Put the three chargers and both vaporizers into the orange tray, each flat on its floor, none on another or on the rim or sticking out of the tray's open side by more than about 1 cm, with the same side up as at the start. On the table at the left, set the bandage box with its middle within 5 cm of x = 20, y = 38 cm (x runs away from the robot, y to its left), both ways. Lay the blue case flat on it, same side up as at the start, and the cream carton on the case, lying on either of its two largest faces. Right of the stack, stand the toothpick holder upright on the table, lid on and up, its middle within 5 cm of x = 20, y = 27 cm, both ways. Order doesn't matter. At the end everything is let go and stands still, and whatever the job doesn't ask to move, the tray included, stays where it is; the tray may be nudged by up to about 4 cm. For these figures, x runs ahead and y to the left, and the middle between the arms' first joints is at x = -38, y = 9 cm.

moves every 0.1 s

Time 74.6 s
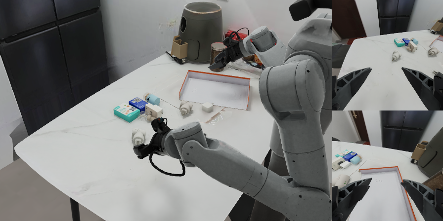C536 R554670573426559532539499592079e639664493 L483671436451558565580500560079e586657367

R499500493501495497500
R498500486501491494500
R497501473502482489500
R495501462504474484500e525485539
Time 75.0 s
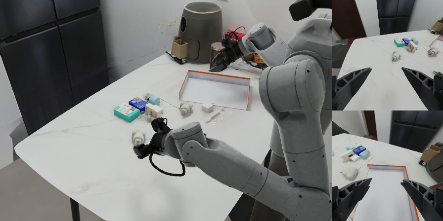C536 R553670567426564522525496597079e643663498 L483671436451558565580500560079e586657367

R495501458505471482490e524478549
R493499457505471482490
R494502458505470482485
R494503460505470482490
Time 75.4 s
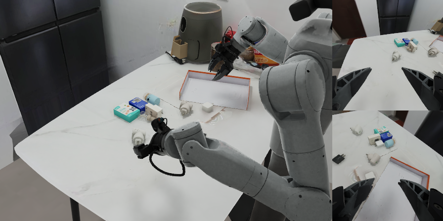C536 R550672546445583494475490596064e649651520 L483671436451558565580500560079e586657367

R495512466505470482492e491459553
R495519472506470482500e482460547
R499528480506473482500
R497528483504475485500
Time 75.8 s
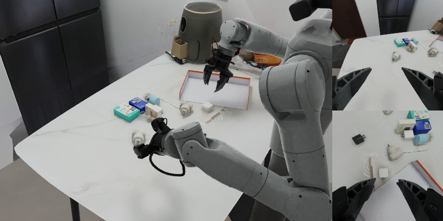C536 R549680535469593483440495580059e643639535 L483671436451558565580500560079e586657367

R497521489502483490500
R498512495502489493500
R499505498501495497500e492490508
hold
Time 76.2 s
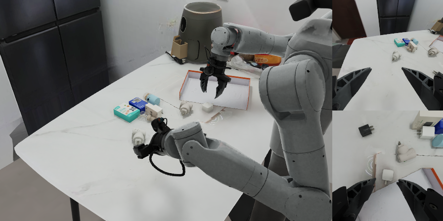C536 R549686531482596480426500568059e637634540 L483671436451558565580500560079e586657367

R500499503
hold
hold
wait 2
R499513498500504500500
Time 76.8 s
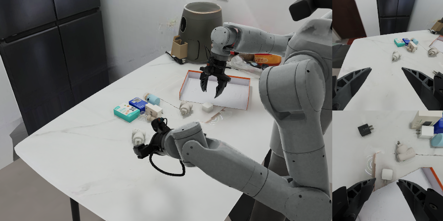C536 R548686532482596481427500569059e637634540 L483671436451558565580500560079e586657367

R497526496500508500500
R497538492500508499500
R496541491499506499500e498510493
R498531491e498504497
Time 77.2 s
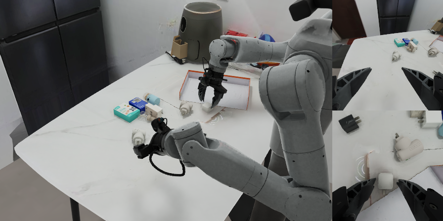C536 R546700530480596483435500576059e637638537 L483671436451558565580500560079e586657367

R500519496
R498507498500499500461
R499503498500499500461
R500501499500500500474
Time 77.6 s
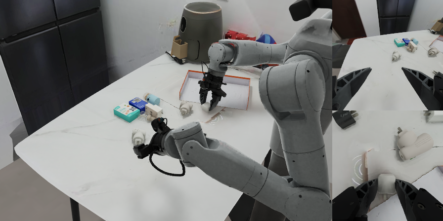C536 R546703529480597483434500576039e636639537 L483671436451558565580500560079e586657367

R500500499500500500482
R500500499500500500482
R500500499500500500482
R500490499
R500480499
R498474502
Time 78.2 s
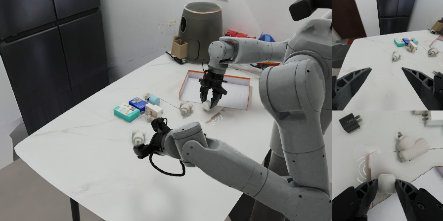C536 R546698528481597482435501576039e636637538 L483671436451558565580500560079e586657367

R498473502
R498483502e500486510
R499493502e501490507
R501499503
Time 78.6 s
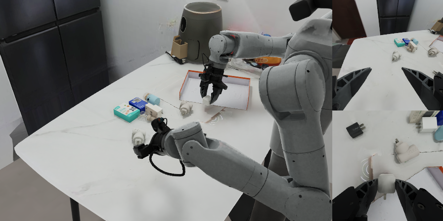C536 R546693529481597483435500576039e636633541 L483671436451558565580500560079e586657367

hold
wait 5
R502500505
R505500510
R511500525500499500490
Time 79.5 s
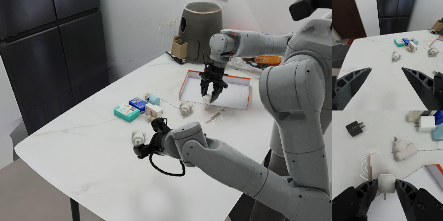C536 R547692532480596483434500575039e637632542 L483671436451558565580500560079e586657367

R517501536
R523502549e519480509
R526502555500500500490e518478509
R528501563
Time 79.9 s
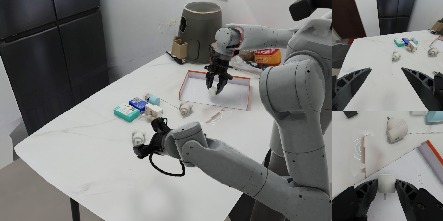C536 R556693550480596482432500573039e644626544 L483671436451558565580500560079e586657367

R528501561501500499490
R525504554
R521508547500500500490
R512516526
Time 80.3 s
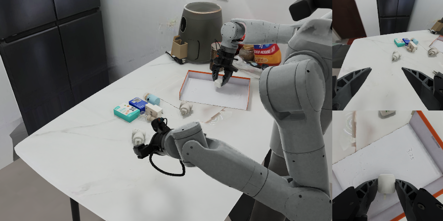C536 R565696570481597482431500573039e645622545 L483671436451558565580500560079e586657367

R504523510
R500520499e496501500
R502514498e498497502
R501504501501500499515
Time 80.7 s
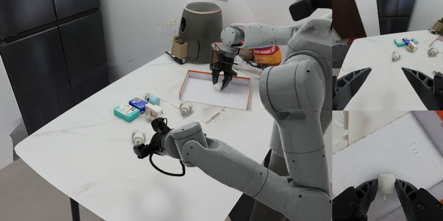C536 R565702571481596482432500573040e644623545 L483671436451558565580500560079e586657367

R501501501501500500515
R500500500500500500512
hold
hold
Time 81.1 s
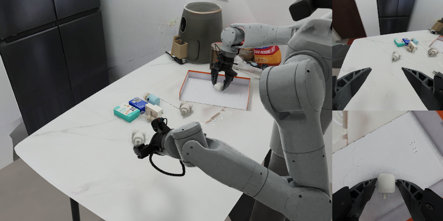C536 R565702571481597482432500573052e644622546 L483671436451558565580500560079e586657367

hold
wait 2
R502492502 L503500507500502500500
R504483504 L507500515499505500500
R504468508501504502500 L515500533498511500500
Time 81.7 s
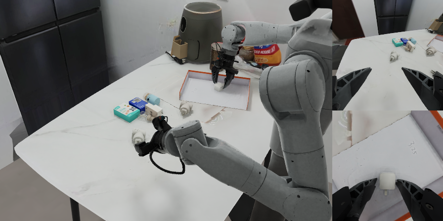C536 R566698572481596482432501574052e646621546 L485671440455559567583500556079e583657367

R504458510500509503500 L521499548497515500500
R501457511500519505500 L526499559497519499500
R497461511499528507500 L529498564497521499500
R498465509499530508500 L529499565497521500492
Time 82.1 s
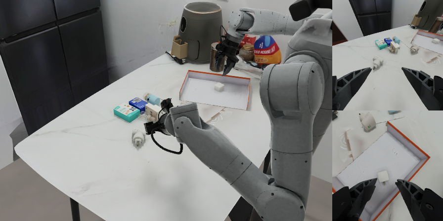C536 R566683575470594487453498588052e653615546 L494671459471562573593501536079e571658366

R498466509499531508500 L529500565497521500492
R497471513499531507500 L529500564496521500489
R495475516498530507500 L528500564496521500493
R492482520498529507500 L527509561496521500493
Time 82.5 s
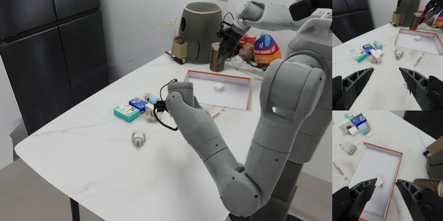C536 R563670581456590502498497600052e660613544 L506671485493566575600501507066e551658376

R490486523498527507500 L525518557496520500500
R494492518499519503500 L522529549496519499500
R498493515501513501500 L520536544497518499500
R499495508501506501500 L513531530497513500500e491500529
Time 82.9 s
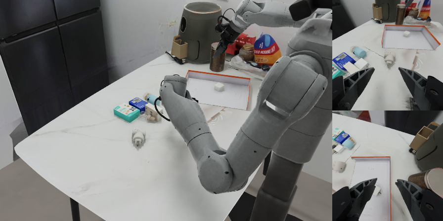C536 R559666588452587514528500596052e660608545 L515682506514569571598501480062e538657390

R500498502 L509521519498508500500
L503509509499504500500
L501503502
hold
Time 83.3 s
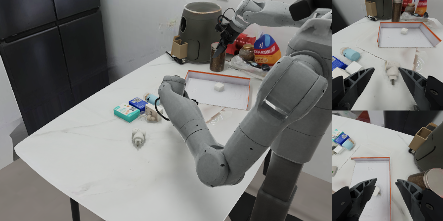C536 R559666588452586514529500596052e660608545 L517687510519571568596500473062e537657396

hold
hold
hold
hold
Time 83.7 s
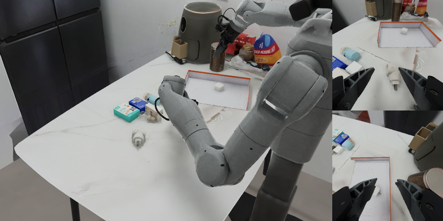C536 R559666588452586515529500596052e660608545 L517687510519571568596500473062e537657396

L502501492498500501500
L504502483496500501500
L508505470492501502500
L511507461488501503500
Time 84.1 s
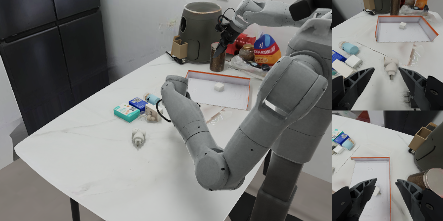C536 R559666588452586515529500596052e660608545 L519688501518577561596500473062e536656391

L510514481490501503500
L509522505494501502500
L508526517
L507527518
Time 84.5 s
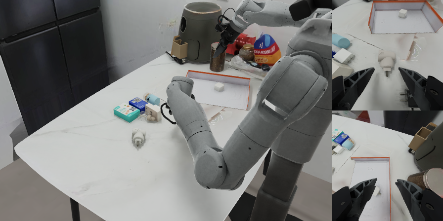C536 R559666588452586515529500596052e660608545 L522696502516582555596501472062e536656392

L505520513e513509515
L503513508e512507511
L502506503500500499461
L500503500500500499461
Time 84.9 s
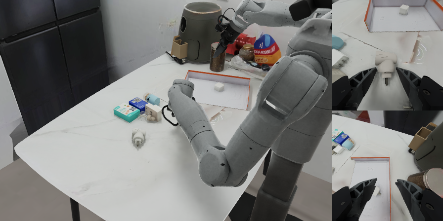C536 R559666588452586515529500596052e660608545 L523701505516582555596500471049e539658396

L500501500500500499474
L500501500500499500483
L500501500500499500483
L500501500500500500483
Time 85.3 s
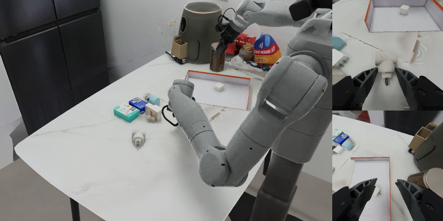C536 R559666588452586515529500596052e660608545 L523701505516582555596500471041e539658396

L500491500
L500481500
L499473501
L499472501
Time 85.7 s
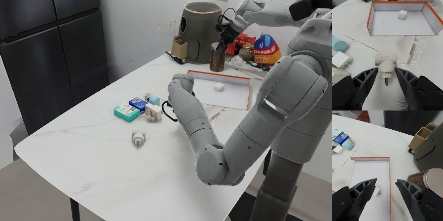C536 R559666588452586515529500596052e660608545 L523694505517582555596499471041e537657396

L499483501
L499493502e502501503
Le504502503
L501498501
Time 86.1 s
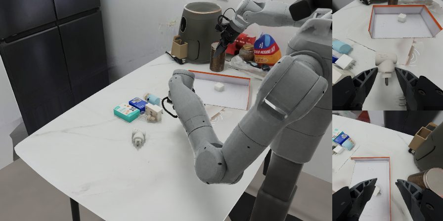C536 R559666588452586515529500596052e660608545 L523691505516582555596500471041e536657397

hold
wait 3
L502500507
L504500514
L510500531
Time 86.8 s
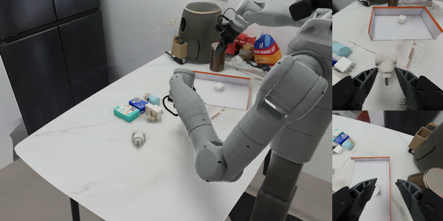C536 R559666588452586515529500596052e660608545 L524691509516582555596500471041e537657401

L513500544
L519500557
L519501563e517495562
L521500566e522490566
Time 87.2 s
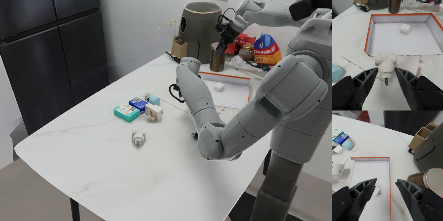C536 R559666588452586515529500596052e660608545 L531692532516582555596501471041e541655422

L522500567
L518502563
L517505558
L510516535
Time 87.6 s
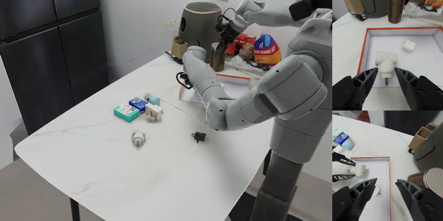C536 R559666588452586515529500596052e660608545 L538693556516582556596501471041e549647443

L505525513
L499523500
L502513500
L502505501500500499516
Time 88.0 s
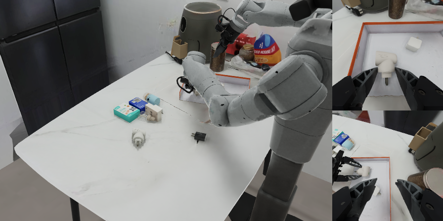C536 R559666588452586515529500596052e660608545 L538700558516582555596501471042e551646446

L502502500500500499516
L501500500500500500512
hold
hold
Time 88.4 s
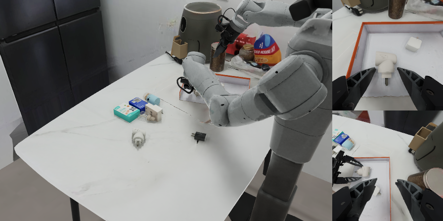C536 R559666588452586515529500596052e660608545 L538700558516582555596500471055e551646446

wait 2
L499495496
L498489493
L494476484
L493465477
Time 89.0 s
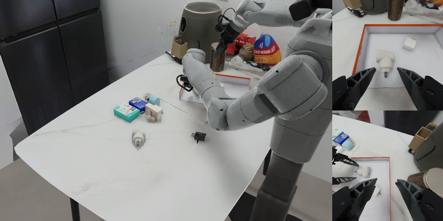C536 R559666588452586515529500596052e660608545 L537694553517582554596499472055e548648442

L482469467500499501500
L474478460499498501500
L463491451498496501500
L460496448498496501500
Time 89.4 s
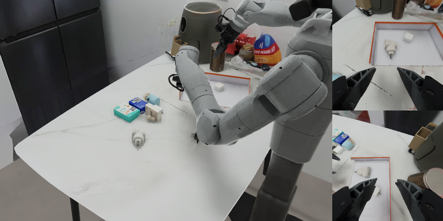C536 R559666588452586515529500596052e660608545 L526686536515583553597499475055e539652428

L458499445497495501500e486509461
L458498446497495501500
L459498447497495501500
L457499446497495501500
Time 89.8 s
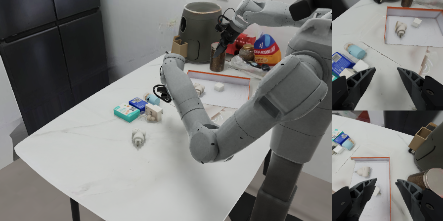C536 R559666588452586515529500596052e660608545 L510686514510586550598499481055e533653412

L458498446498495501500
L458498445497494501500
L459498446497495501500e483487457
L458498446497495501500e483484458
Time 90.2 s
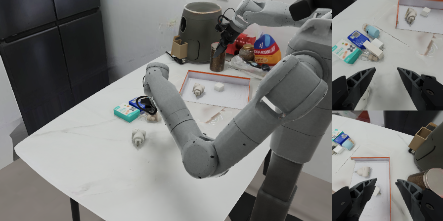C536 R559666588452586515529500596052e660608545 L494686492507588547599499488055e527650396

L455499444496495501505
L458499445497495501505
L462500450497495501500
L467500456498495500500e491481470
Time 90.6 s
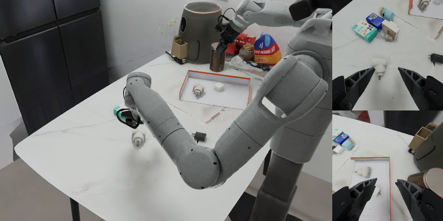C536 R559666588452586515529500596052e660608545 L478686471503590544600500494060e524645383

L477499470499497500500e491481477
L483500479498498501500
L495500493
L497499497
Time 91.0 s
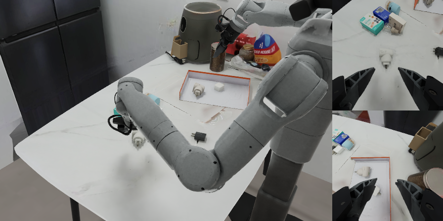C536 R559666588452586515529500596052e660608545 L473686465501591542600500497060e522641378

hold
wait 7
L499510506
L498520512500499500500
L501527515
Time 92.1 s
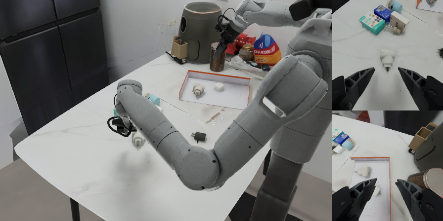C536 R559666588452586515529500596052e660608545 L472690467501590543600500498060e522642380

L502527514
L502526511e501504510
L502525510e500503508
L501517506
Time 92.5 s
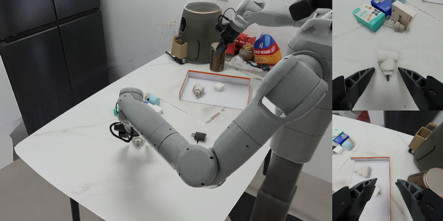C536 R559666588452586515529500596052e660608545 L472699471500590543600500498060e523645384

L502510505
L501504503500500500463
L502502502499500500463
L501501501499500500476
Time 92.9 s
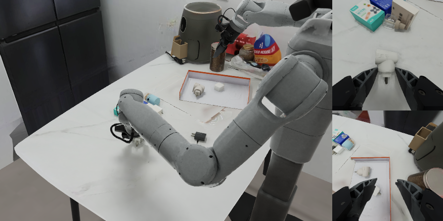C536 R559666588452586515529500596052e660608545 L472701472501591542600500498041e523645385

L501501501500500500483
L501501500500500500483
L501501500500500500483
L501494500
L501486500
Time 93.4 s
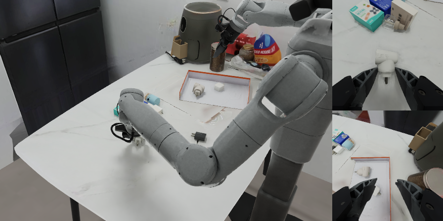C536 R559666588452586515529500596052e660608545 L472701472501591542600500498041e523645385

L499469500
L498457501
L497462501
L498474501
